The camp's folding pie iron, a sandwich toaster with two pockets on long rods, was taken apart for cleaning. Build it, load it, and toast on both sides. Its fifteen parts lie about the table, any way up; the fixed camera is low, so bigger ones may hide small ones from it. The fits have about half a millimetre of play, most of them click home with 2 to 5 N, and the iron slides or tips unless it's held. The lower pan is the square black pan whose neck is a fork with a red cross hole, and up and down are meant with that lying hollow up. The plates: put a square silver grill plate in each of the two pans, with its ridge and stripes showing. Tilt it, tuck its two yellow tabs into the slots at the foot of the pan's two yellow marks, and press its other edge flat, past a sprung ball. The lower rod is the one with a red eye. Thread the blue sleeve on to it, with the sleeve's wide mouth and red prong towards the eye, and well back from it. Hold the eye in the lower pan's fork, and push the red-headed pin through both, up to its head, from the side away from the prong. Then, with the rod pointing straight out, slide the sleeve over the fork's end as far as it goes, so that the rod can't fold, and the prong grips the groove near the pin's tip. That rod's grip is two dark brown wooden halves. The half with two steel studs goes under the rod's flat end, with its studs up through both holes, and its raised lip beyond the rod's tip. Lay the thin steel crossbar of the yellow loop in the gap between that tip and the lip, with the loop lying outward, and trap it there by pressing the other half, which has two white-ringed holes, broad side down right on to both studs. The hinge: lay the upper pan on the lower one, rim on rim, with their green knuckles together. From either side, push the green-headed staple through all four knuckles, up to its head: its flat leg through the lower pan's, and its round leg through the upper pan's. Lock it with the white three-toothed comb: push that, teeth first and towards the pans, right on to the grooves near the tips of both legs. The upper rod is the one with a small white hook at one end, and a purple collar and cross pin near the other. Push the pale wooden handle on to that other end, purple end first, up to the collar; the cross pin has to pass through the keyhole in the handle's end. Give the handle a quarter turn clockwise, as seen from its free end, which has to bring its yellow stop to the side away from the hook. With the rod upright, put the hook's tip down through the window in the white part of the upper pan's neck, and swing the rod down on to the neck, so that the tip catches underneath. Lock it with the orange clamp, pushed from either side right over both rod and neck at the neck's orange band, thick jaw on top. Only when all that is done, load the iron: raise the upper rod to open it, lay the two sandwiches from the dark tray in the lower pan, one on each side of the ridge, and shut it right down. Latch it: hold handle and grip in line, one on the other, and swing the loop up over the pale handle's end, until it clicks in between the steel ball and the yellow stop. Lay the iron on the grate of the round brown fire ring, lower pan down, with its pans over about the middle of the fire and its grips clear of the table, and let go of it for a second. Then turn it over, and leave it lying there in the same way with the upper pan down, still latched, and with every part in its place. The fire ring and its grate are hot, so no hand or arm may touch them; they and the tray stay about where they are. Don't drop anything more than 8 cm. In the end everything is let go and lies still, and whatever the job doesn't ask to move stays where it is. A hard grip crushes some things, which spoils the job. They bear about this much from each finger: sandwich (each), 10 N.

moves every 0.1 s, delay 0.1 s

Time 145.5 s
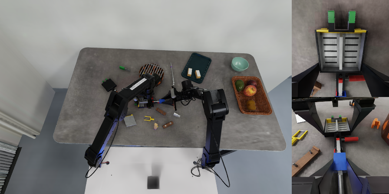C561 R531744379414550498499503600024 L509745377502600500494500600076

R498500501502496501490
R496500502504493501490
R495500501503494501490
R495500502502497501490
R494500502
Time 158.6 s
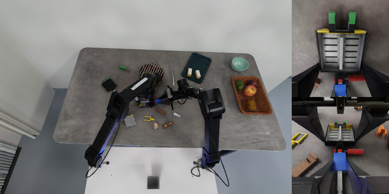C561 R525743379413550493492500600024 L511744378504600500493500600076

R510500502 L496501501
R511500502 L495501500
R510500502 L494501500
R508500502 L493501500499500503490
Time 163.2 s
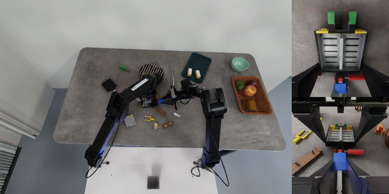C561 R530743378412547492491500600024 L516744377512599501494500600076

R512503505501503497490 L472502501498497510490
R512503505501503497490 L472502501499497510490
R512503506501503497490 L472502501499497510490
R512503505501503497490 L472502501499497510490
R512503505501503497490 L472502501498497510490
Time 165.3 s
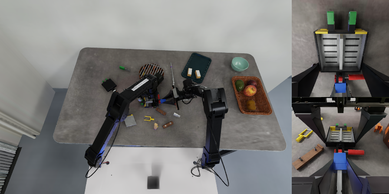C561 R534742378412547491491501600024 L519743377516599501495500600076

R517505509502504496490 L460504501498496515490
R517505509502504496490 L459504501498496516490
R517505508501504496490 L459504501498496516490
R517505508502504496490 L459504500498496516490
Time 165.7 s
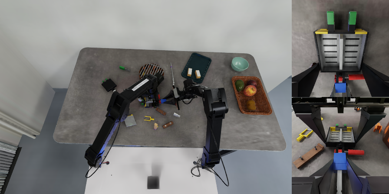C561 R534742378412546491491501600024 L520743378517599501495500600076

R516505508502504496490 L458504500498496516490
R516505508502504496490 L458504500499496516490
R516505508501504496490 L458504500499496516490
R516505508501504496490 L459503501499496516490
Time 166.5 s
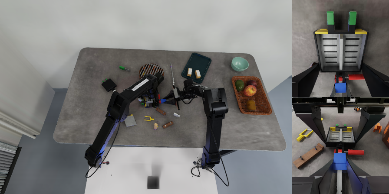C561 R534742378412546491491501600024 L520743378517599501495500600076

R516505508502504496490 L459504501498496516490
R516505508502504496490 L458504500498496516490
R516505508502504496490 L458504500499496516490
R516505508501504496490 L458504501499496516490
R516505508501504495490 L459503501499496516490
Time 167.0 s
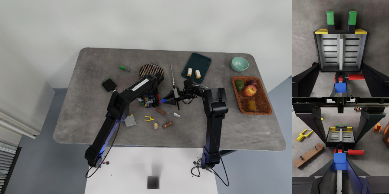C561 R534742378411546491491501600024 L520743378517598501496500600076

R516505508501504495490 L459503501498496516490
R516505508502505494490 L458504501498496516490
R515505509502507493490 L458504500498496516490
R515505509502508491490 L458504501499496516490
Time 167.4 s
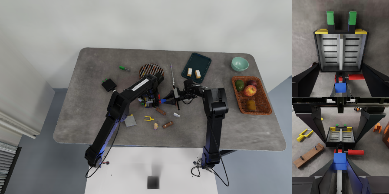C561 R534742378411546492491501600024 L520743377517598501496500600076

R515505509502509490490 L458504501499495516490
R507502507501507495490 L474501500499496510490
R499504502499505499490 L490501498499498505490
R498504501499503496490 L492501498499498505490
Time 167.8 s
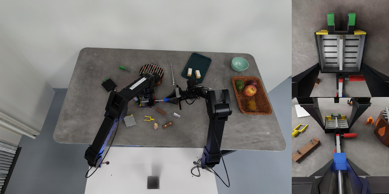C561 R539742380414551501500499600024 L511744378506600500493500600076

R500503501500502492490 L494501499500498503490
R501503501500500492490 L495501499500498503490
R501504501499497494490 L495501499
R501505501499498498490 L495501499
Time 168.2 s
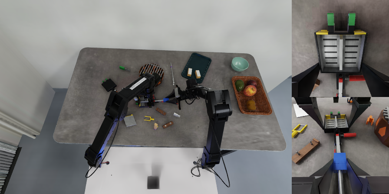C561 R538742380416554500500499600024 L510744378505600500493500600076

R501506500499500502490 L495501499
R501505500 L496501499
R501504500 L496501500
R501504500 L496501500
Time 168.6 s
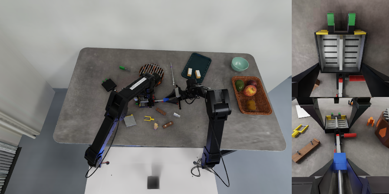C561 R538742380414552499498499600024 L510744378504600500492500600076

R501504500 L496501499
R501504500 L496501499
R501504500 L496501499
R501504500 L496501500
R501504500 L496501500
R501503500 L496501499
R501503501 L496501499
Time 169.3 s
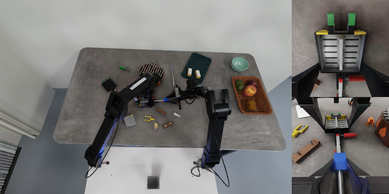C561 R538742380414551499499500600024 L510744378504600500492500600076

R500502500 L496501500
L497501500
L496501499
L496501499
R500502501500498500490 L497501500500500502514
R500502501500497502490 L497501500
R499502501500496504490 L497501499500500501511
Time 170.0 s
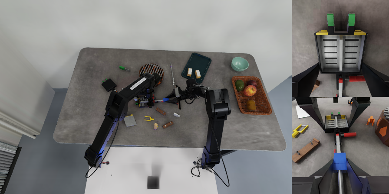C561 R538743381414552498498501600024 L507745378499600499491500600080

R498500500500495505490 L517493502501500491500
R497499500500494505490 L519494502500501491500
R497499499500494506490 L517494501500501492500
R497498498500495505490 L512492501501501495500
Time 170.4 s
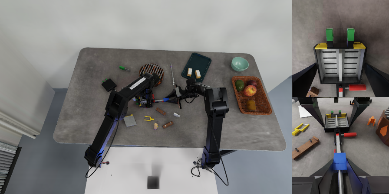C561 R539744382413549494494501600024 L506745378499600499491501600086

R497498497500497504490 L509489500501501497500
R497497497 L508484500
R497498497 L506483500500501498500
R497498497 L513489505500494496500
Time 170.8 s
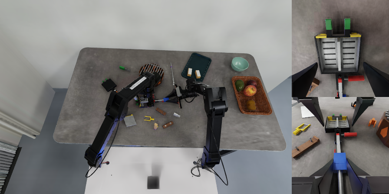C561 R539744382412547492492500600024 L509742379502600500492500600086

R497498497 L521495510500488495500
R497498498 L517500507500490496500
R497498498 L514501504499491497500
R498498499 L515499507499491496500
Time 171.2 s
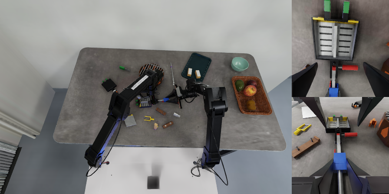C561 R539744382412546492491501600024 L515740382507600502481499598086

R499498500 L515500508499491496500
R499498500 L510502502499493498500
R499498500 L506505499499496499500
R499498500 L504507499
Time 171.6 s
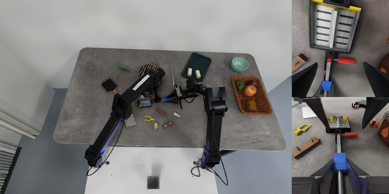C561 R539744381412546492491501600024 L519740385510599503472499596086

R499498500 L503509500
R499498500 L503509500
L503508501500499499500
L503507501
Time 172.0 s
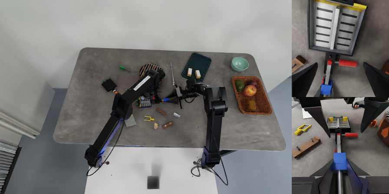C561 R539744381411546492491501600024 L519743384509600503471500596086

L503505501
L502503500
L502502500
hold
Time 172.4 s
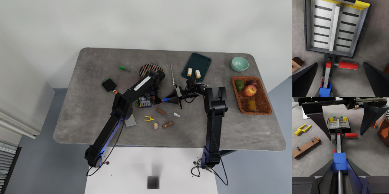C561 R539744381411545492491501600024 L519745385509599503470500595086

L502499500
L502499500
L502500500
L502499500
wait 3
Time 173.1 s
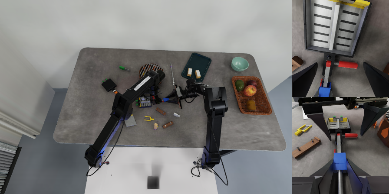C561 R539744381411545492491501600024 L520745385510599503470500595086

hold
L502501499500499499500
L504501499
L504500499500499499494
L503498501501500499494
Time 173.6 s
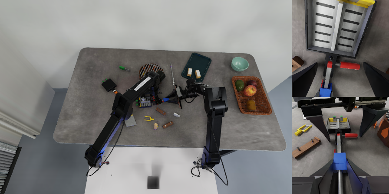C561 R539744381411545492491501600024 L520745384511599503469500595086

L501500501500500499489
L500500501500500499489
L499500501500500500489
L499499501501500500489
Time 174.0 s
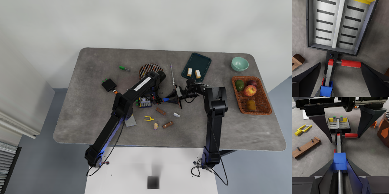C561 R539744381411545492491501600024 L521745384512599503469501595072

L499499501501500500489
L499499500500500500489
L499498499499500500489
L499499499500500500489
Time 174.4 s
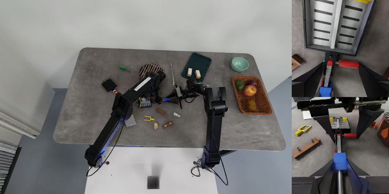C561 R539744381411545492491501600024 L521745384512599503469501595058

L500500501501500500489
L500500502501500500489
L500500501500500500494
L499500501500500500494
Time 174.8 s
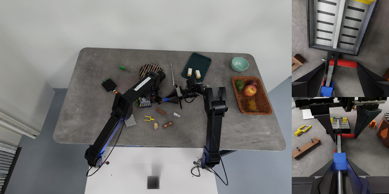C561 R539744381411545492491500600024 L521745384512599503470501595056

L499500501500499500494
L500500501500500500504
hold
hold
L500500501501500500532
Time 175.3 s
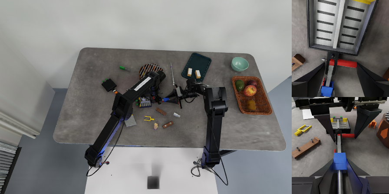C561 R539743381411545492491500600024 L521745384512599503470501595056

L500500501501500500531
L500500500500500500522
L501499499500500500505
L501499498
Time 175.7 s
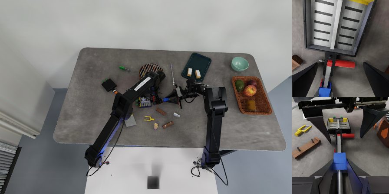C561 R539744381411545492491501600024 L521745385512599504469500595086

L500500498
L501500498
L501499499
hold
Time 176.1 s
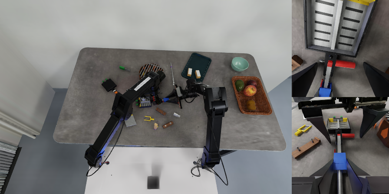C561 R539744381411545492491501600024 L521746384511599503469500595086

R499500501501499499490
R499500501501498499490
R498499501501497500490
R498500501500497500490
L500494500
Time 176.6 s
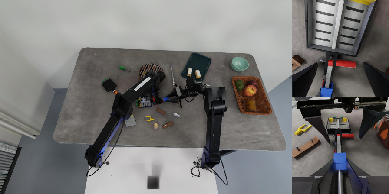C561 R539743382412546490489500599024 L521746384511599504469500595086

L499488499
L498485499
L497485498
L489491493499506503500
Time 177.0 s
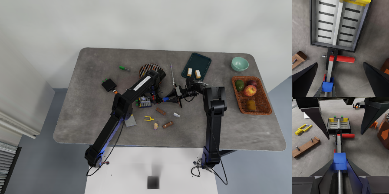C561 R538743382412546489488500599024 L520741384512599504469500595086

L483498489499511505500
L485501492499510504500
L487502496500509504500
L488502496500508503500
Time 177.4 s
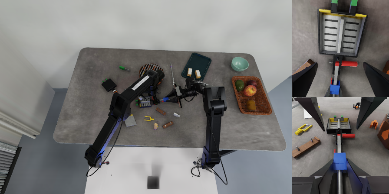C561 R538743382412546489488500599024 L516740381508600501478501598086

L488501496500508503500
L491500498501506503500
L492500499501505503500
L494503500501503502500
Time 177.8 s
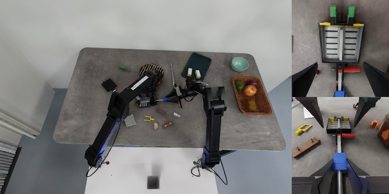C561 R538743382412546489488500599024 L512740379504600500486501599086

L495506500500502502500
L496507502
L496506502
L497505502
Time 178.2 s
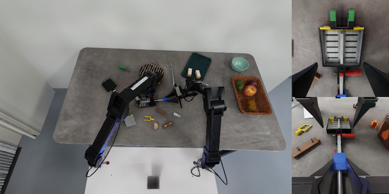C561 R538743382412546489488500599024 L511742378503600500488501599086

L497503502
L498501502
L498501502
L498500502
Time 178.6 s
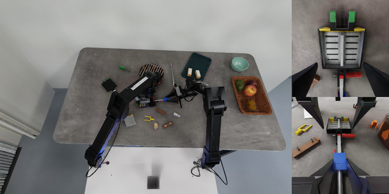C561 R538743382412546489488500599024 L511742378502600499488501599086

L498500502
L498501502
hold
hold
hold
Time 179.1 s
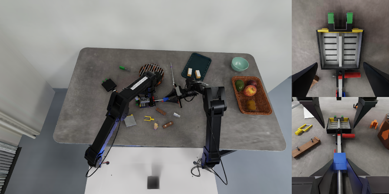C561 R538743382412546489488500599024 L511742379502600500488500599086

hold
L500503500
L500506500
L500508500
L499509500
L499506500500500501460
L500503500500500501460
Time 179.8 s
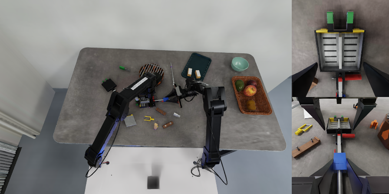C561 R538743382412546489488500599024 L510744379502600500488500599081

L500502500500500501460
L500502500500500500460
L500502500500500500460
L500502500
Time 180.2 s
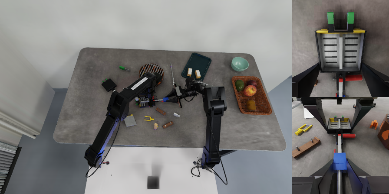C561 R538743382412546489488500599024 L510744379502600500488500599076

L500502500
hold
hold
L500502499
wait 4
R495500499
R490500499
R486500499
R484499499499499500490
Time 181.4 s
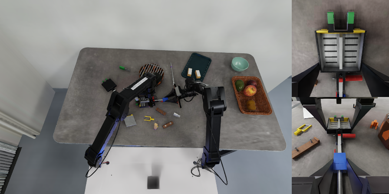C561 R537744382412546490488500599024 L510744379502600500488500599076

R481499497
R481500497
R490500499
R495500500
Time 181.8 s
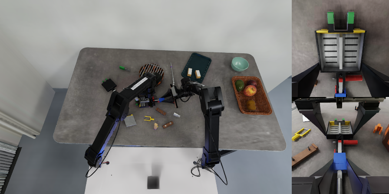C561 R531744381412545487487501599024 L510744379502600500488500599076

R496500500
R495500499
R495500499
R495500500
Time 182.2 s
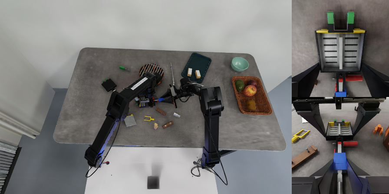C561 R530744381412545488487502599024 L510744379502600500488500599076

R493500499
R491500499
R490500499
R491500499
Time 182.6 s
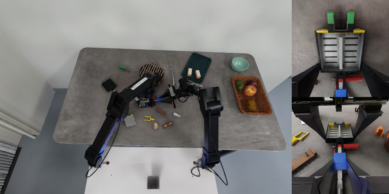C561 R527743381411545487487501599024 L510744379502600500488500599076

R494501500
R496501500
R496500500
R496501500
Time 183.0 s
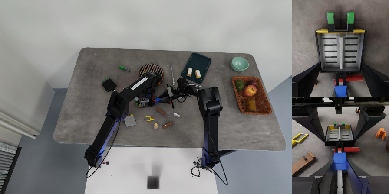C561 R525743380411545487487502599024 L510744379502600500488500599076

R495501500
R496501500
R495501500
R495501500
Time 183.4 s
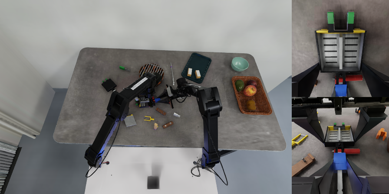C561 R524743380411545487487502599024 L510744379502600500488500599076

R497501500
R497501500
R497501500
R497501500
R497501500
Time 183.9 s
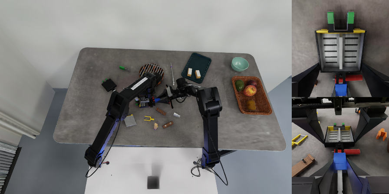C561 R524743380411545488487502599024 L510744379502600500488500599076

R497501500
R498501500
R498501500
hold
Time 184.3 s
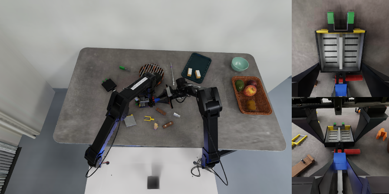C561 R524743380412545488488502599024 L510744379501600500488500599076

hold
L502501499
L502501499
L502501499
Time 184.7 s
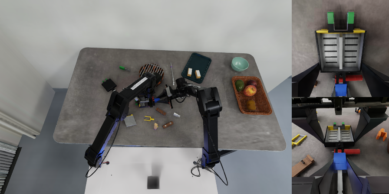C561 R523743380412546488487501599024 L509744379501600500488500599076

L503501499
L503501499
R500500500500500500516 L501500500500500500514
R500500500500500500516 L500500500
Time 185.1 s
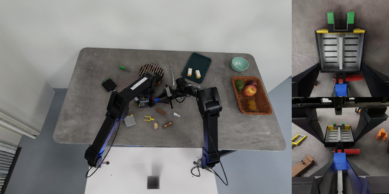C561 R523743380412546488487501599024 L509744379501600500488500599076

R500500500500500500513 L500500500500500500511
R506500503 L500495501
R507500503 L501494502
R505500501 L501494502
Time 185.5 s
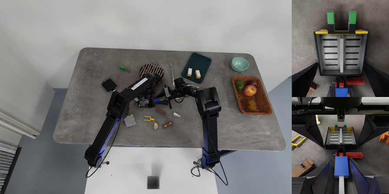C561 R522744380412546487486501599037 L509746378500600500488501599086

L501493502
R507495500 L501494502
R514491501 L500495501
R516487500498500498500 L498489500
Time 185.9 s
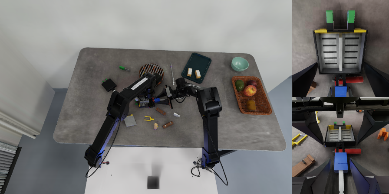C561 R524743380412546487487502599037 L510745379501600500488500599086

R515485499497501495500 L497482501500501499500
R507485494494502490500 L492477502501504499500
R500487489492502487500 L489475503501506498500
R497489486490503484509 L481474504501511498500
